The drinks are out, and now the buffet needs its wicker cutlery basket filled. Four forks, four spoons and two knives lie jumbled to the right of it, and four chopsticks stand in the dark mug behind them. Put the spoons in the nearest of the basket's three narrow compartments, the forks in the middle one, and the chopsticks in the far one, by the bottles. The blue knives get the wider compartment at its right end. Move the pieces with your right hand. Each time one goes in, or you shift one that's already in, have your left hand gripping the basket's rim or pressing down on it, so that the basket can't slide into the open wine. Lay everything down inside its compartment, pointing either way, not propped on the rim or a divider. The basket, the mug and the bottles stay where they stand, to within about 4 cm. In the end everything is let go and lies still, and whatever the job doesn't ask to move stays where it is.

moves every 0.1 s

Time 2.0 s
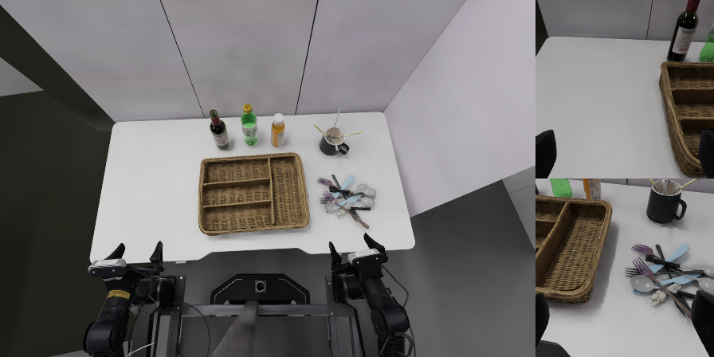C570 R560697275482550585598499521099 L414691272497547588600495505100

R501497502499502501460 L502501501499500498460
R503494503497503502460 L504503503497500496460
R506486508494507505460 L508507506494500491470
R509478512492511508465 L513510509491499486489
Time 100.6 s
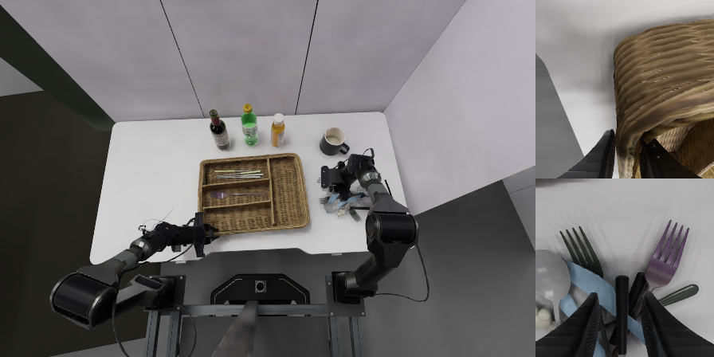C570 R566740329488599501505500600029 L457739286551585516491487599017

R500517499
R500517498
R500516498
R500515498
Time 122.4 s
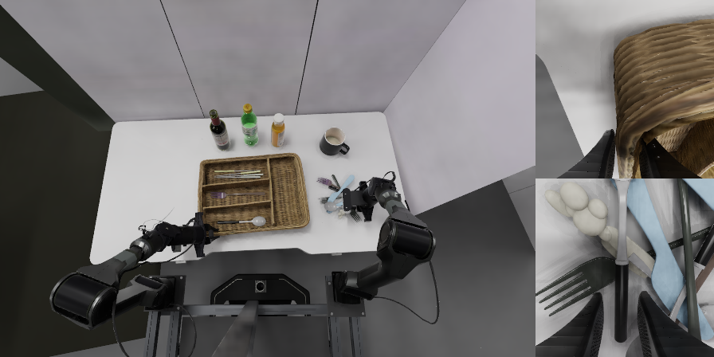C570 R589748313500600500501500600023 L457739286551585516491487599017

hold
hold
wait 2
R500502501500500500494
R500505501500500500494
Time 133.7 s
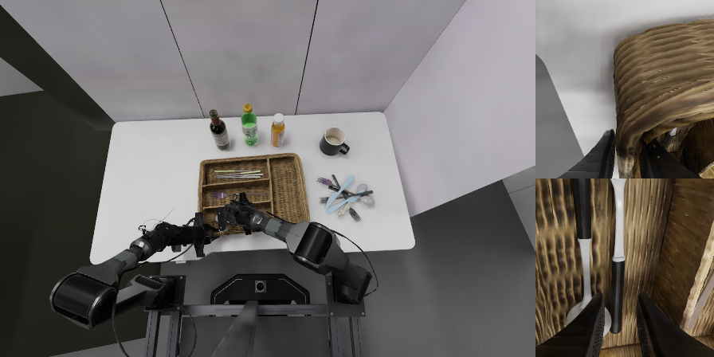C570 R485745305508597521485480597022 L457739286551585516491487599017

R500470500
R500460500
R501456499
R507462500499505503500
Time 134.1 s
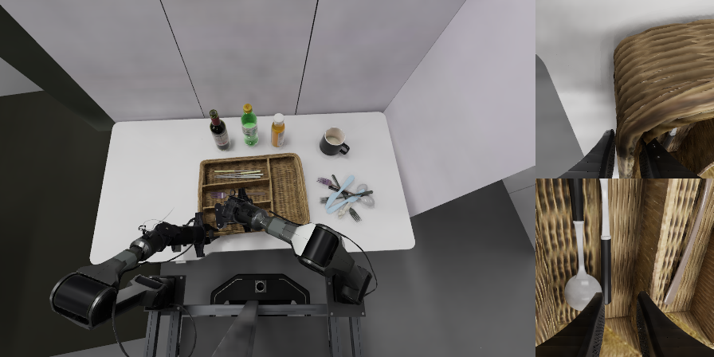C570 R485734306509597522485479597022 L457739286551585516491487599017

R512468501499509503500
R520479503499515504500
R527486507500520505500
R532492508500523506500
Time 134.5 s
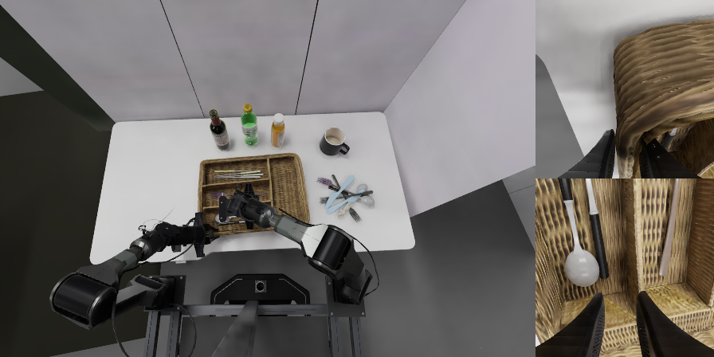C570 R491727308509597522500478598022 L457739286551585516491487599017

R535497508499525506500
R534498508499525506500
R532498508500525507500
R531497508500525507500
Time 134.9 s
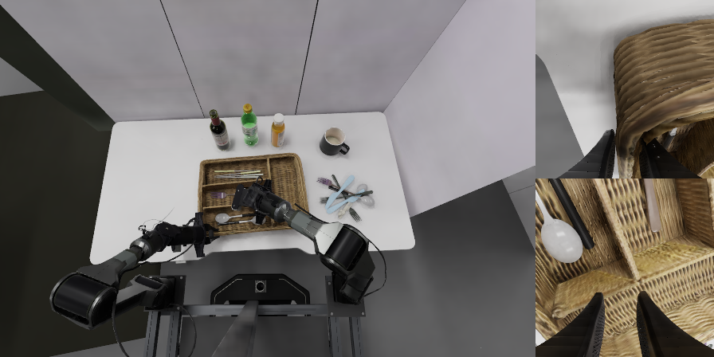C570 R503726310511598519528479594022 L457739286551585516491487599017

R531497508501525507500
R532497509501525506500
R532498509501525506500
R532498509500525506500
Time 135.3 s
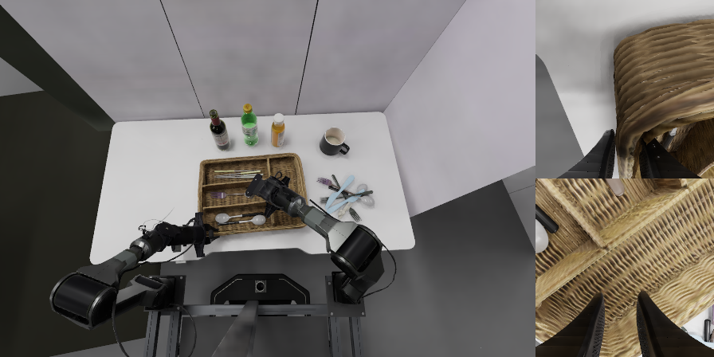C570 R513726314511598517553479582022 L457739286551585516491487599017

R532498508500525507500
R532498508501525507500
R532498508501525506500
R531498508501525506500
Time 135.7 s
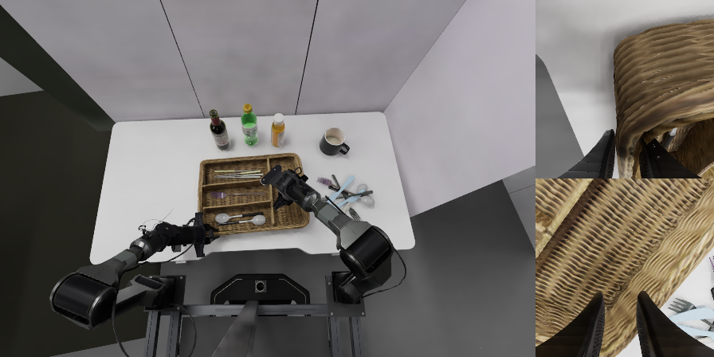C570 R524725317511598515575481564022 L457739286551585516491487599017

R531498508501525506500
R532498508501525506500
R532498508501525506500
R532498508501525505500
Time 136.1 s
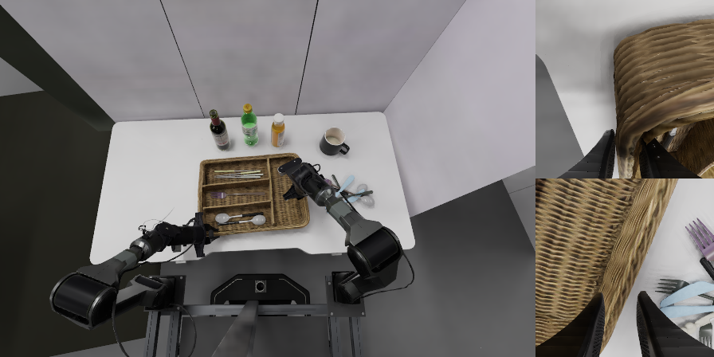C570 R535725320511598513590484541022 L457739286551585516491487599017

R531498507501525505500
R531499507501525505500
R532499507501525505500
R532499507502525505500
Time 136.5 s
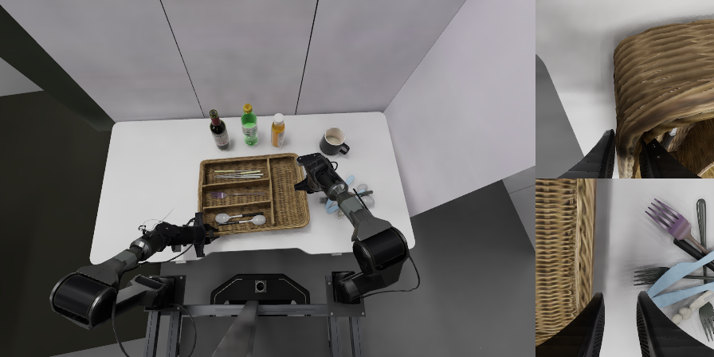C570 R544725323512599511597487518022 L457739286551585516491487599017

R532498507502525505500
R531498508502525505500
R531498508502525505500
R531497509502525505500
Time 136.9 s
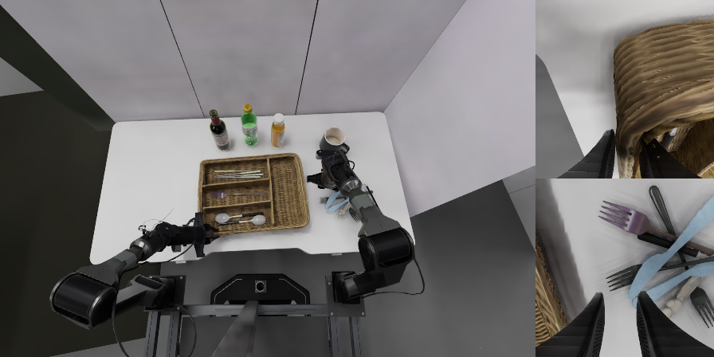C570 R556725326511599509599490487022 L457739286551585516491487599017

R531497511502525505500
R531497511502525504500
R531498510501525504500
R529499509501524504500
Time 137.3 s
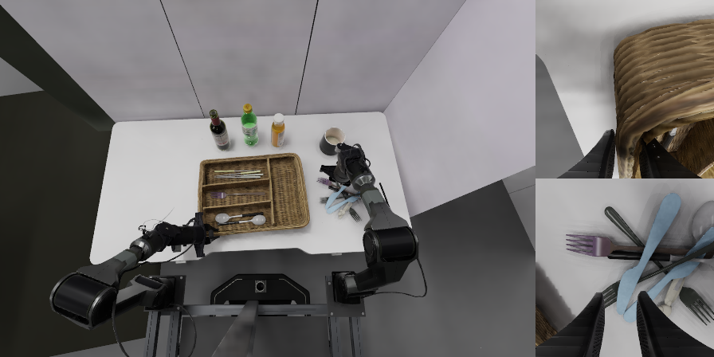C570 R566724330511599509591494460022 L457739286551585516491487599017

R525499507500521503500
R520500505500517503500
R512500503500511502500
R510500502500509502500
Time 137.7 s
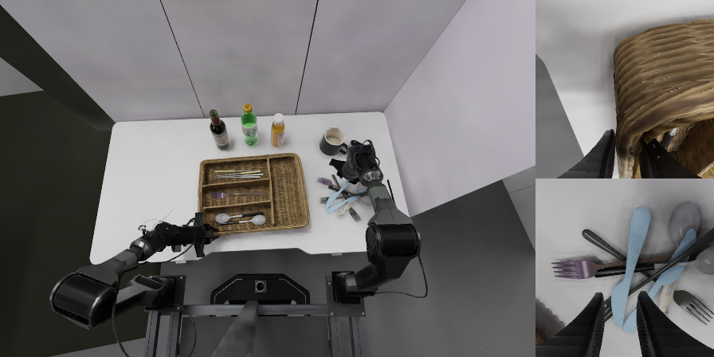C570 R572724332511599508584495445022 L457739286551585516491487599017

R509499502500509502500
R510499502500509502500
R510500502500509502500
R509500502499508502500
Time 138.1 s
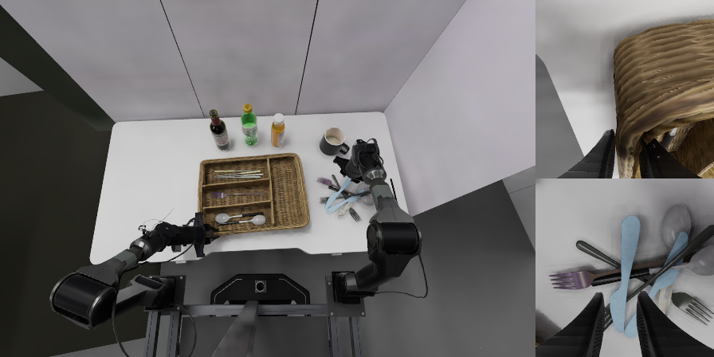C570 R575724333511599507579496438022 L457739286551585516491487599017

R509500502499508502500
R508500501500507502500
R505499500500505502500
R503500500500503502500
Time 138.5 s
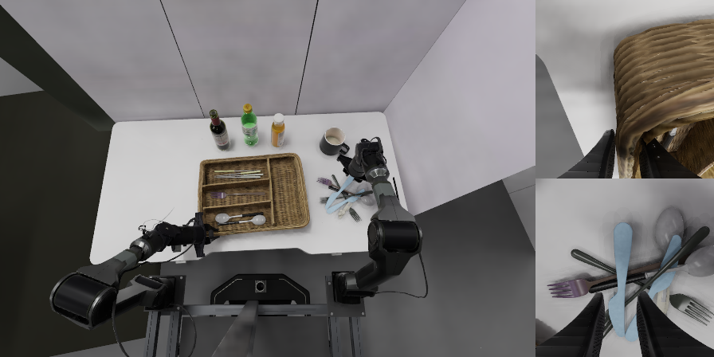C570 R577724334511599506575496434022 L457739286551585516491487599017

hold
hold
hold
hold
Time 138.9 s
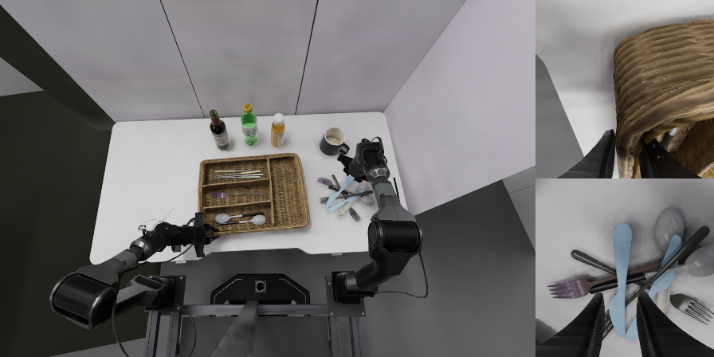C570 R578724334510599506574497433022 L457739286551585516491487599017

hold
hold
hold
hold
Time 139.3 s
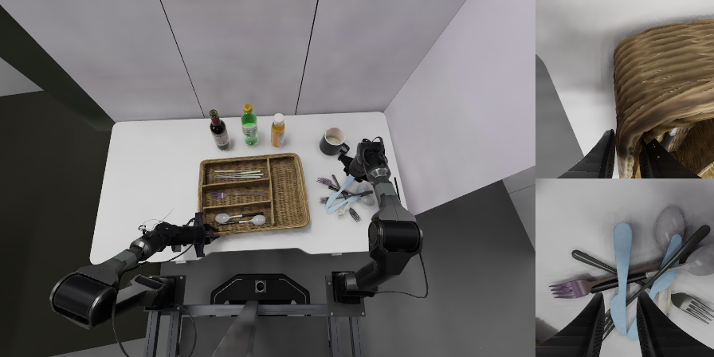C570 R578724334509599506574497433022 L457739286551585516491487599017

hold
R500503500500500500514
R500506500500500500514
R500515500500501500506
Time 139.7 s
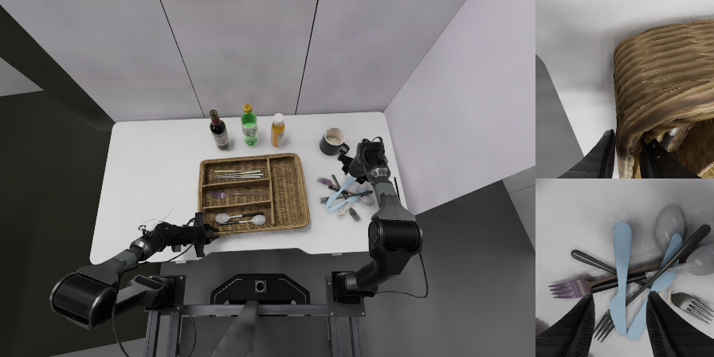C570 R578724334509599506574497433035 L457739286551585516491487599017

R500523500
R501532500
R501537500501500500500
R501536500
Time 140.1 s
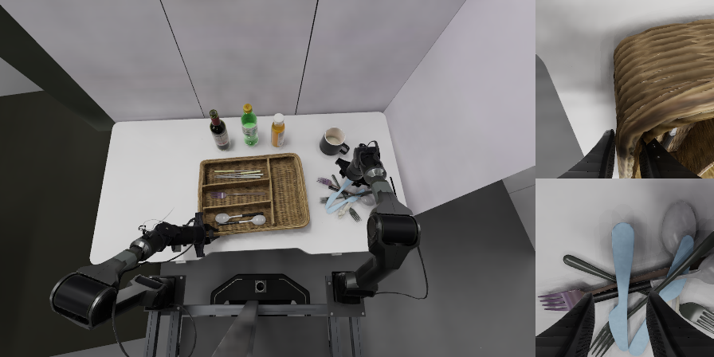C570 R577734334508600505573497432035 L457739286551585516491487599017

R502532501
R502527501
R502517500
R502514499501500498500
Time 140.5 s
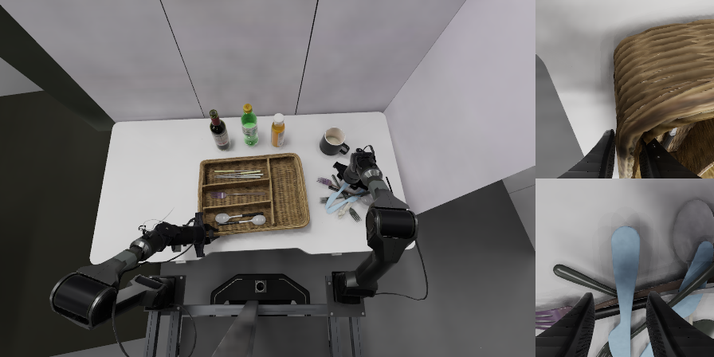C570 R577741334508600506573498432035 L457739286551585516491487599017

R502513499
R502514499
R501514499
R501513499
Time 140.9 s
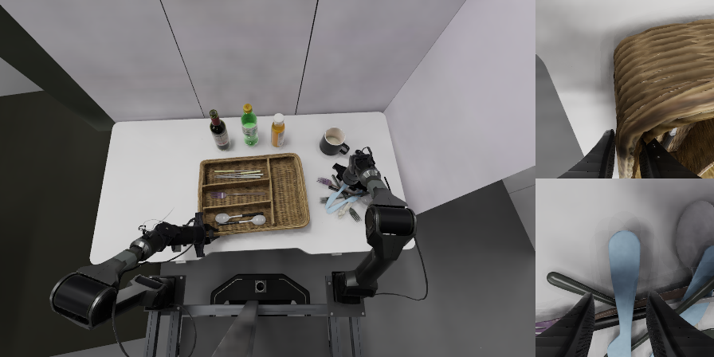C570 R578745334509599506572498431035 L457739286551585516491487599017

R501512498
R501512498
R501510498
R501507498
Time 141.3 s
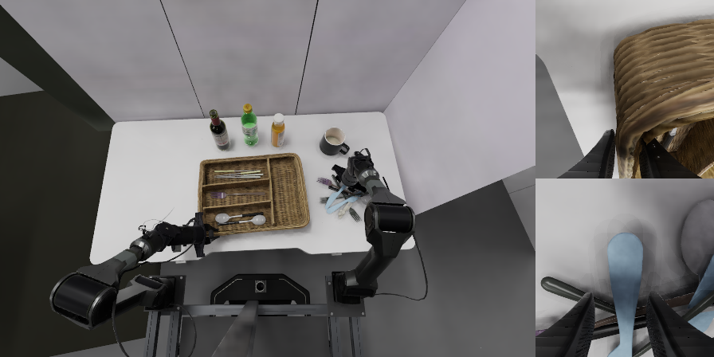C570 R578748334509599506572498431035 L457739286551585516491487599017

R501504498
R501503498
R501503498
R501502498
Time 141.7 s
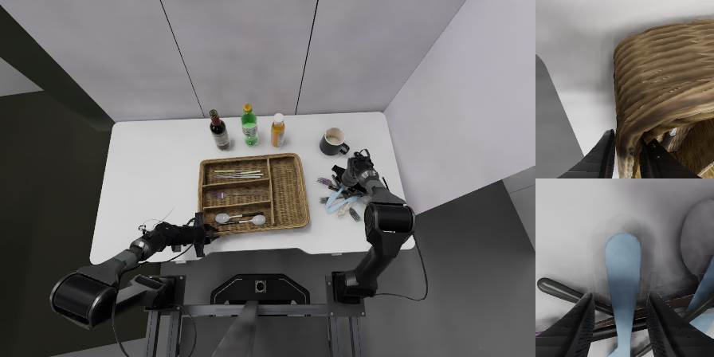C570 R578748334509599506573497431035 L457739286551585516491487599017

hold
hold
hold
hold
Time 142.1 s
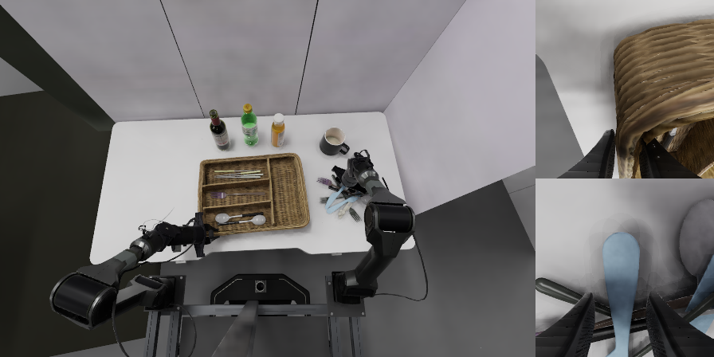C570 R578749334510599506573497432035 L457739286551585516491487599017

R499500500501500500464
R499500500501500500464
R500499500501500500480
R500499500500500500484
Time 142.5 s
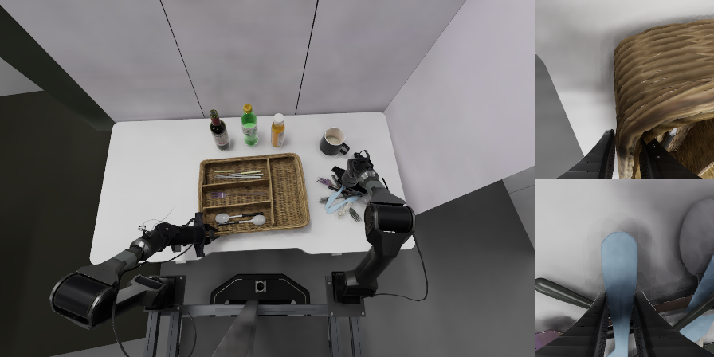C570 R578749334510599507573497432016 L457739286551585516491487599017

R500499501500500500484
R500499501500500500484
R500496500
R500493500
R500484500
R500477500
R500468501
R500462502
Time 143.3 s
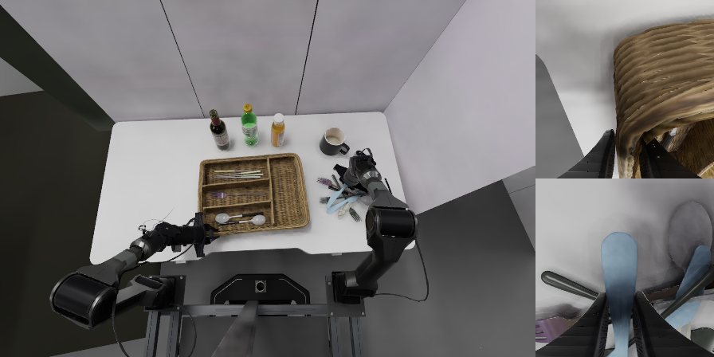C570 R579743333511599507573497431016 L457739286551585516491487599017

R499459501
R498458501
R498459500
R497459500
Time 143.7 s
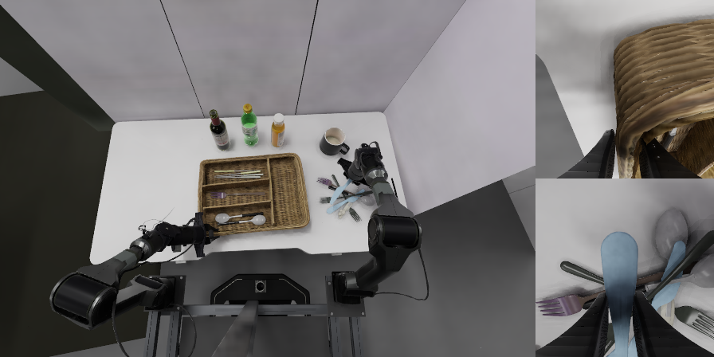C570 R579732334511599507572497431016 L457739286551585516491487599017

R497471500
R497483500
R496492500
R496495500
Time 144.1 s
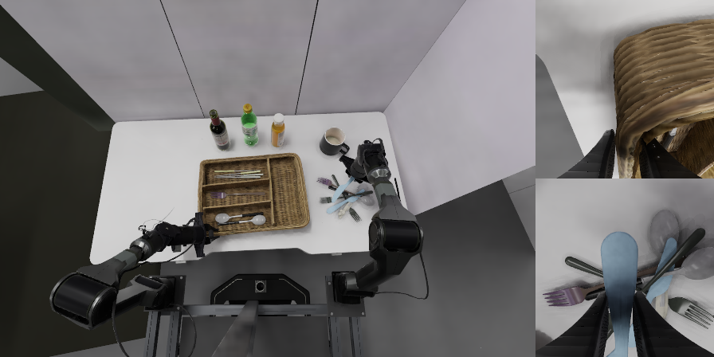C570 R579726334511599506572497431016 L457739286551585516491487599017

R496495501
R497495501
R498496501
R499498501
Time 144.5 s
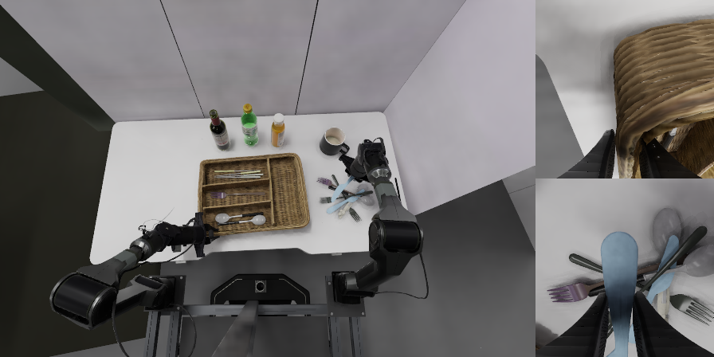C570 R579724334510599507572497431016 L457739286551585516491487599017

hold
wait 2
R496500500500498501490
R491501500500496501490
R481501501499492501490
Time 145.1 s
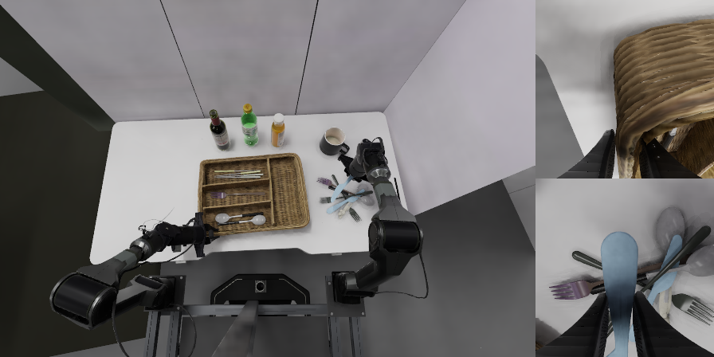C570 R577724334509599507574498433016 L457739286551585516491487599017

R473501501498489502490
R465502500497486503490
R460503501497485503490
R458504501497484503490
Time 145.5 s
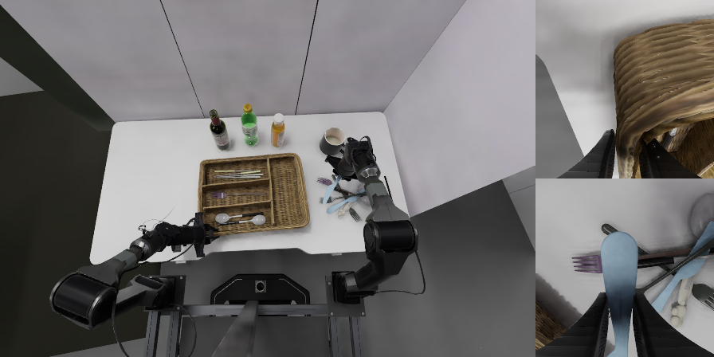C570 R565723334505600507584499446016 L457739286551585516491487599017

R458506500497484503490
R458506500497484503490
R458506500497483503490
R458506501497483503490
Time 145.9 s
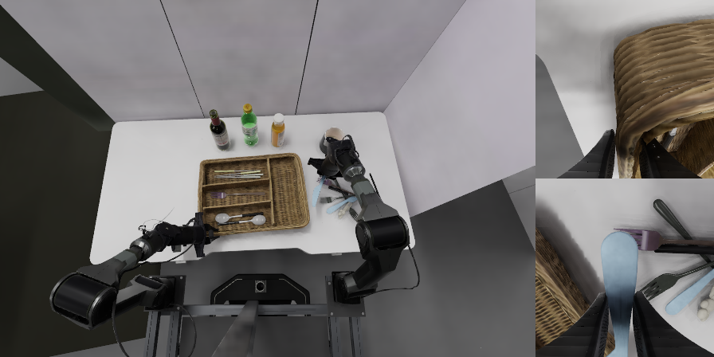C570 R551724334501600506593502463016 L457739286551585516491487599017

R458507501497483503490
R458507500497484503490
R458507500497484503490
R458506500498483503490
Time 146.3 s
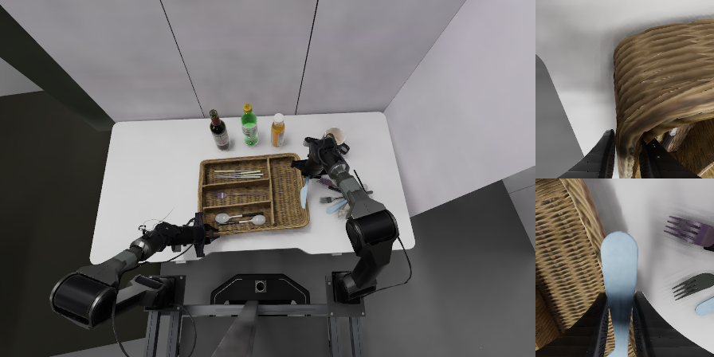C570 R537724335496600504598505482016 L457739286551585516491487599017

R458506500498483504490
R458507500498483504490
R458507500498483504490
R462511500499485503490
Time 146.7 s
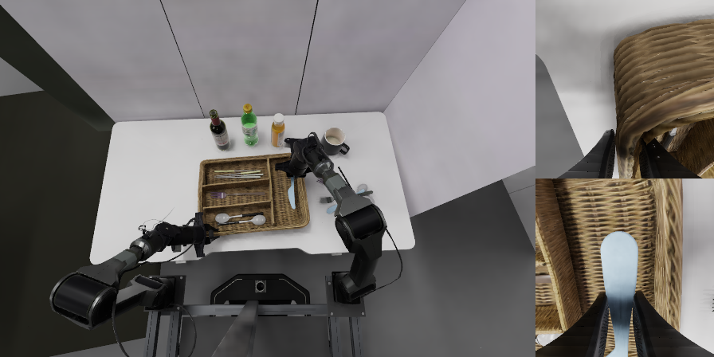C570 R524725335491600502600509499016 L457739286551585516491487599017

R466514500499487502490
R476524500498491501490
R483531501498494501490
R492537502499497500490
